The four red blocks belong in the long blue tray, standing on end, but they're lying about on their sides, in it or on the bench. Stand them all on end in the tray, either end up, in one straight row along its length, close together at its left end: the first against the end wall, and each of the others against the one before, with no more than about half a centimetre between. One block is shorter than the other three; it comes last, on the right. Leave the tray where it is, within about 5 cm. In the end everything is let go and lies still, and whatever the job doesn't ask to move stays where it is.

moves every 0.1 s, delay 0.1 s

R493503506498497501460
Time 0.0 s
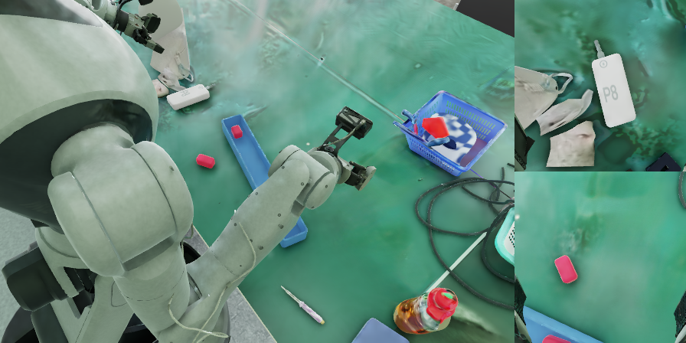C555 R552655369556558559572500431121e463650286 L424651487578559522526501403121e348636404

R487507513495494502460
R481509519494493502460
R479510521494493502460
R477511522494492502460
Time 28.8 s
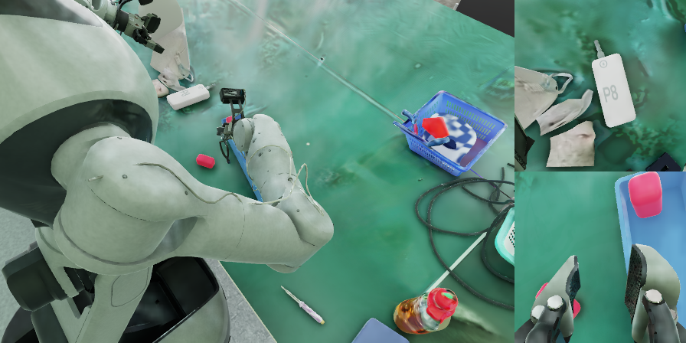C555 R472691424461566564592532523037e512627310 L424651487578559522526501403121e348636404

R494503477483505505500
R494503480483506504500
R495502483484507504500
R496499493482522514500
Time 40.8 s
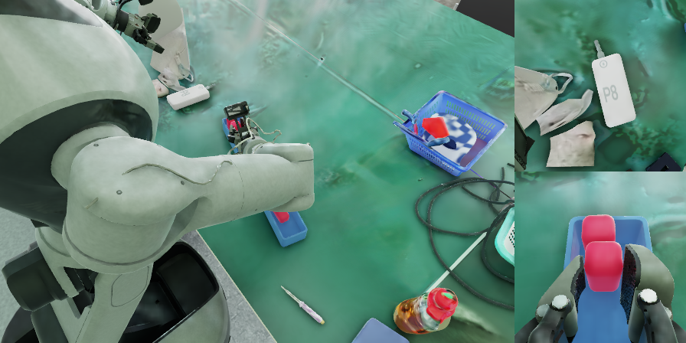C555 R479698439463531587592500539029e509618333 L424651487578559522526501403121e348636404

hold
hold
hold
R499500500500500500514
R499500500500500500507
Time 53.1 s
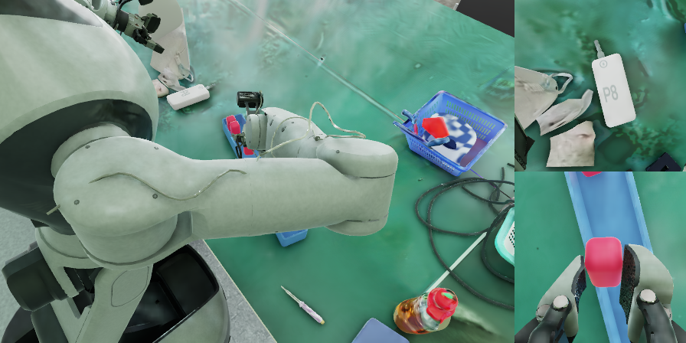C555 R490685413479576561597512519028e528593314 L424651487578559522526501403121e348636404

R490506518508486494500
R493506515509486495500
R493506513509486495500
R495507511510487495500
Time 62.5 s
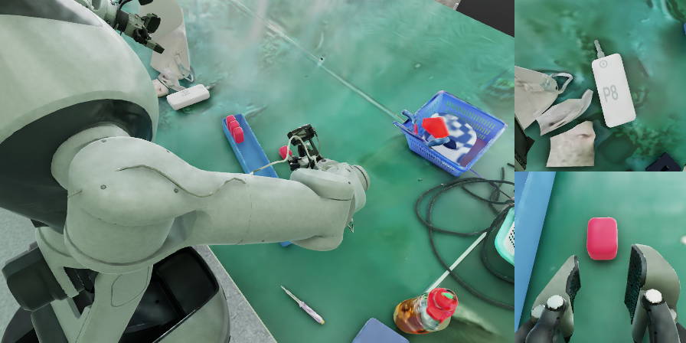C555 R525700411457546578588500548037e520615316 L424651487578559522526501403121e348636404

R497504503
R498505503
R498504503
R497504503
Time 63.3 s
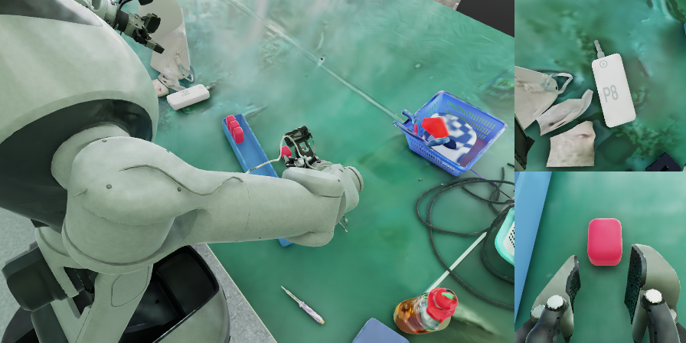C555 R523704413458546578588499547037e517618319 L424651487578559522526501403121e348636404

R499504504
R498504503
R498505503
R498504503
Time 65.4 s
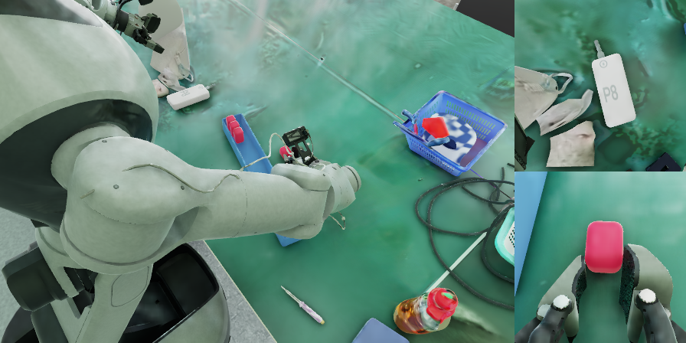C555 R522706415458547578588500548027e513620323 L424651487578559522526501403121e348636404

R498500500
hold
hold
hold
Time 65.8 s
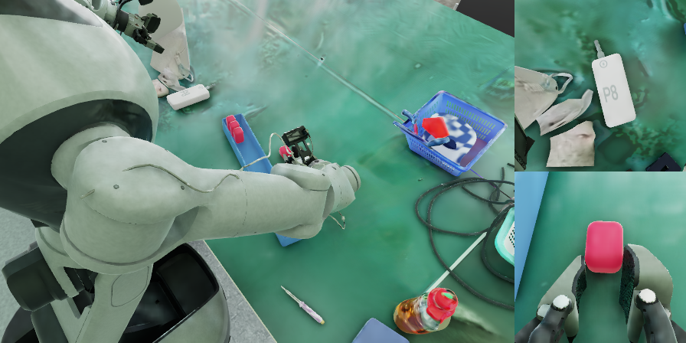C555 R522706415457546578588500548027e515619321 L424651487578559522526501403121e348636404

hold
R501487500
R501474500
R498464501497505505500
R493465501492509510500
R484467502490509513500
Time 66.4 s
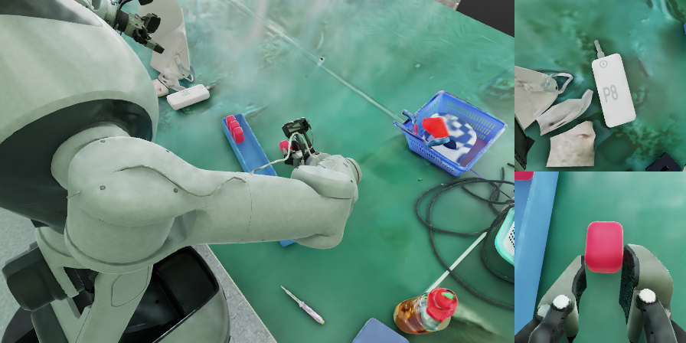C555 R519696415459550577590510542027e522611314 L424651487578559522526501403121e348636404

R481470504490509512500
R475475504490509512500
R472479504490510512500e505494485
R469485504490510511500e502499489
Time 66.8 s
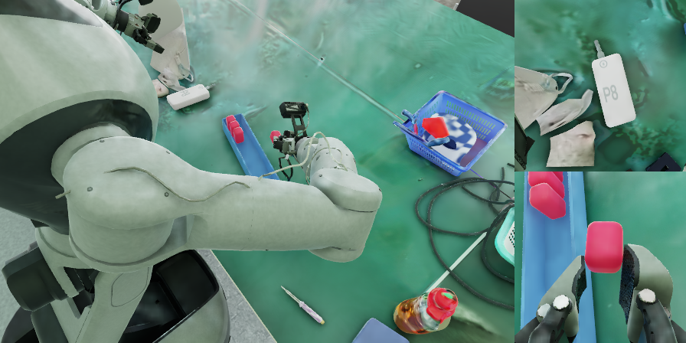C555 R510687416462555574592532524027e526606307 L424651487578559522526501403121e348636404

R468488505491510512500
R480494502486518524500
R493497501481528536500
R501500499480531538500
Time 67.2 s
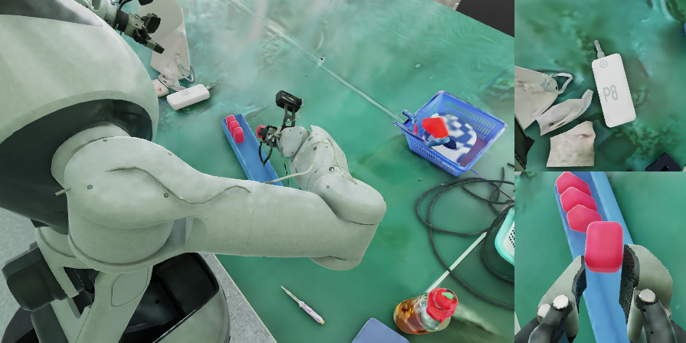C555 R502684418462558572576564488027e525608304 L424651487578559522526501403121e348636404

R500500499480531538500e491521488
R500500499479531539500e489523488
R499499500480532540500
R500500500480532539500
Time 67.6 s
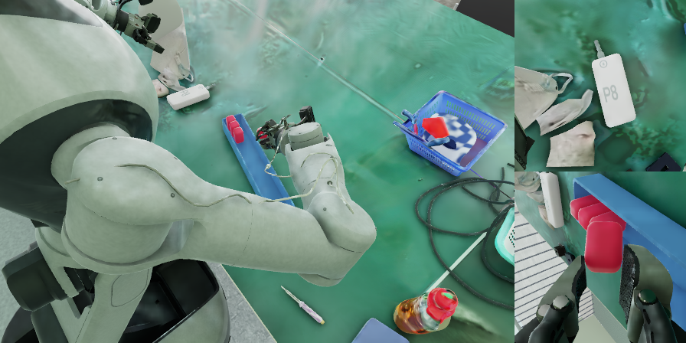C555 R502684417462559572514580442027e522615301 L424651487578559522526501403121e348636404

R501500500480532538500
R491501502485523526500
R480502504489513514500e486520499
R474502506490510511500e485520503
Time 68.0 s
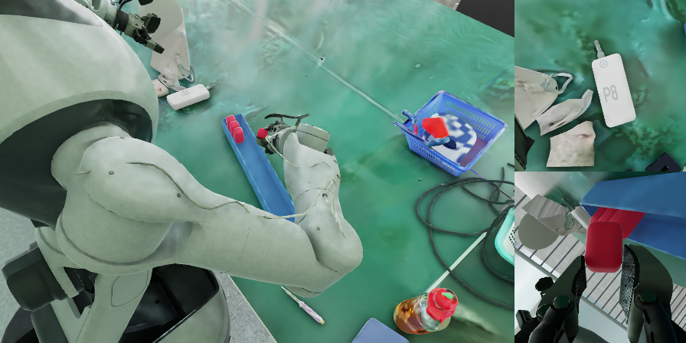C555 R500685417465563570462559428027e518622299 L424651487578559522526501403121e348636404

R476502507491511511500
R481505505490511510500
R484506505489512510500
R486506505490512510500
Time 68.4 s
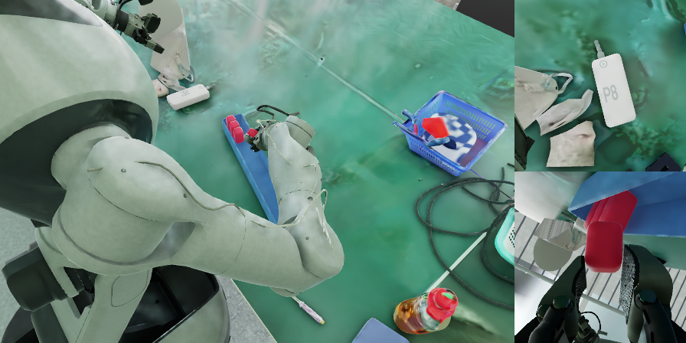C555 R493688419468568565442540429027e513628301 L424651487578559522526501403121e348636404

R487505505490512509500
R490506504489513508500
R491504505490513508500
R492505505490513507500
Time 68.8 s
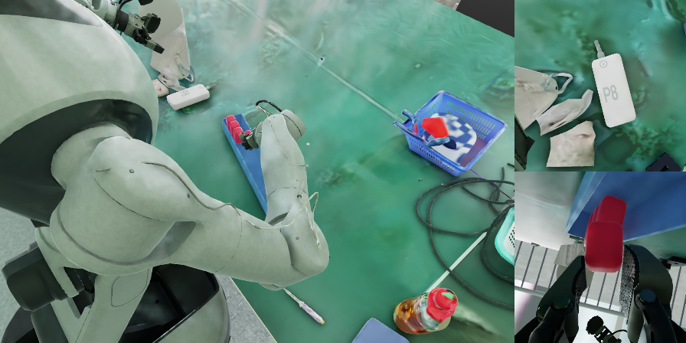C555 R490691420471575560425521437027e508632304 L424651487578559522526501403121e348636404

R493506504489513506500
R495503503494507504500
R496502504494506503500
R498506502491509502500
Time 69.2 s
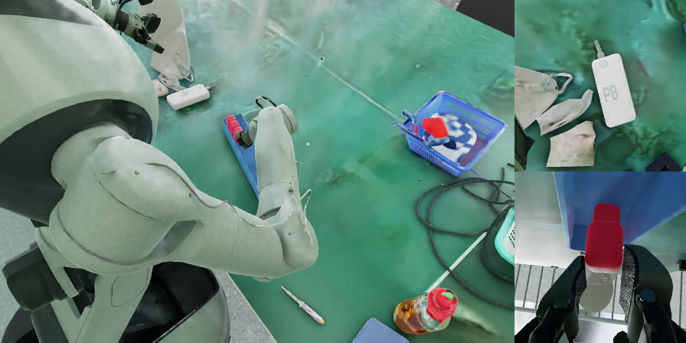C555 R489693421475581553416508447027e505634309 L424651487578559522526501403121e348636404

R495503504493508502500
R495503503492508501500
R497505502490508500500
R496504504492507500500
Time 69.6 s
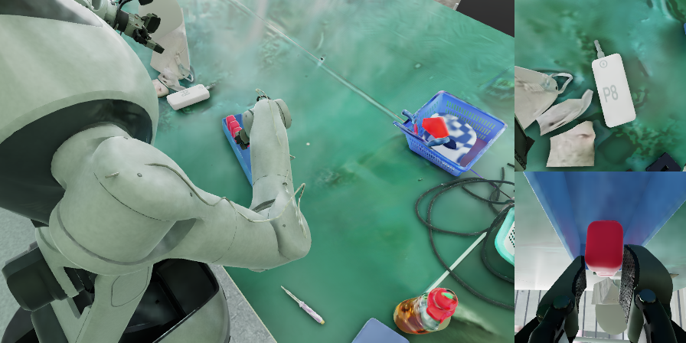C555 R488696421480587545410501457027e503635313 L424651487578559522526501403121e348636404

R498501504496504500500
R498499502
hold
hold
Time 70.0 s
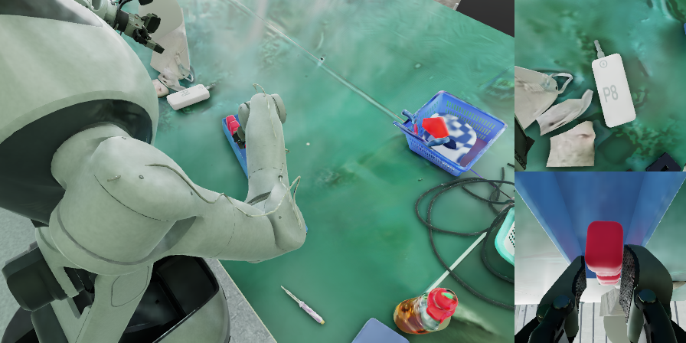C555 R487696422482589542408500460027e501635316 L424651487578559522526501403121e348636404

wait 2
R499501502
R498504503
R498505503
R497506503
R497506503
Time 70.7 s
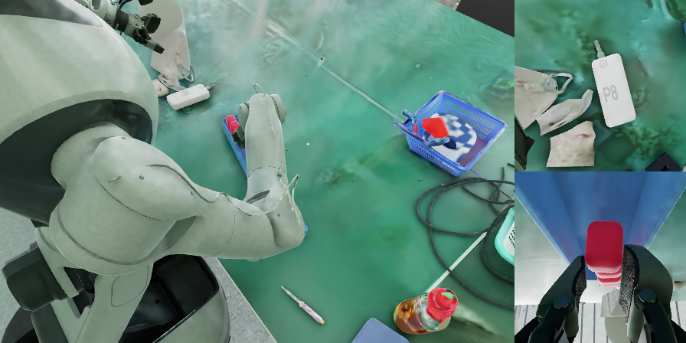C555 R487698423482589542408500461027e501635317 L424651487578559522526501403121e348636404

R497506503
R497506503
R497506503
R497505503
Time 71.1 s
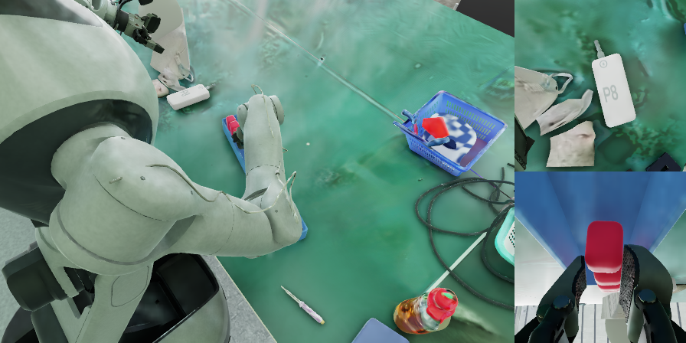C555 R486700425482589542408500461027e500635319 L424651487578559522526501403121e348636404

R497504504
R497503505
R497502505
R497501503
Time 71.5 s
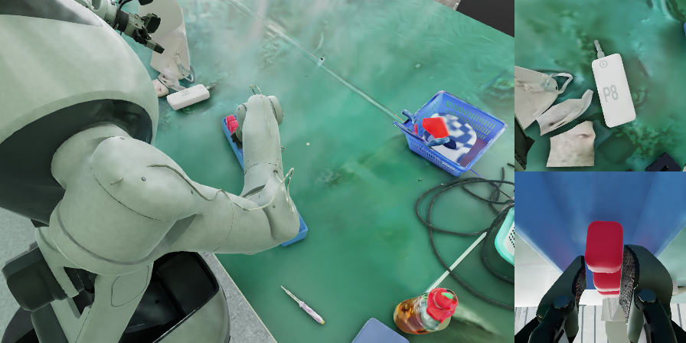C555 R486701426482589542408500461027e499635320 L424651487578559522526501403121e348636404

R497500502
R498500501
hold
hold
R499500501501499500514
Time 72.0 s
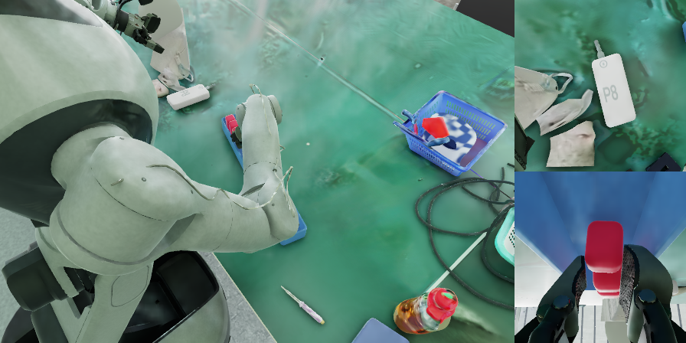C555 R485701426482589542408500461027e499635321 L424651487578559522526501403121e348636404

R499500500501499500505
hold
hold
hold
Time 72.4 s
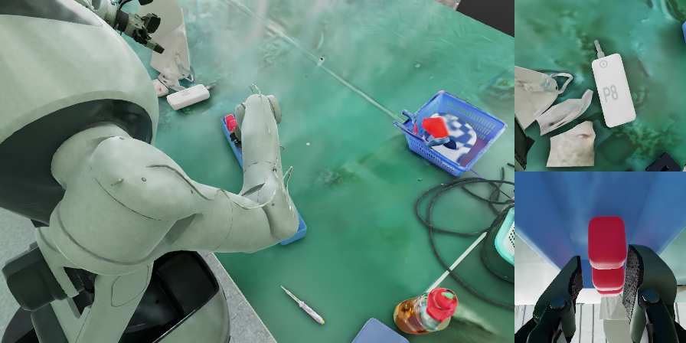C555 R485701427481589543408500460032e499635321 L424651487578559522526501403121e348636404

hold
hold
R502488495
R505476490
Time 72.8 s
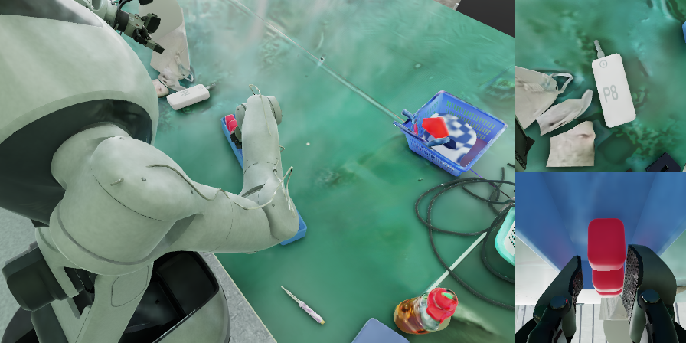C555 R484700425481589542409500460032e500635319 L424651487578559522526501403121e348636404

R509464488
R510458486
R510456486
R510458486
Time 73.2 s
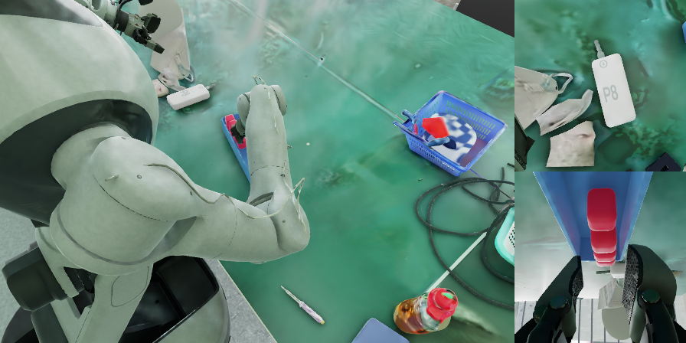C555 R487685420481589542409499460032e504634314 L424651487578559522526501403121e348636404

R508476492
R505492499
hold
hold
